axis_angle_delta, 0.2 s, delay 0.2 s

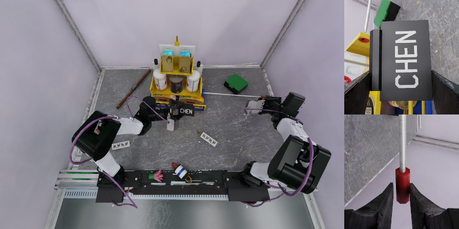R 373 -432 156, 86 17 -48, 49 -5 87, 15. L 319 -8 142, 19 -97 -16, -58 2 -81, 64. Camera -108 16 857, 49 3 -87, 1 -100 -3

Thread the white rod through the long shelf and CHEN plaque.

right rotation: -0.36 -0.12 0.93 0.1; gripper: 0.0
left position: 0.3 0.1 -1.1; rotation: 0.81 0.23 0.54 1.0; gripper: 2.3
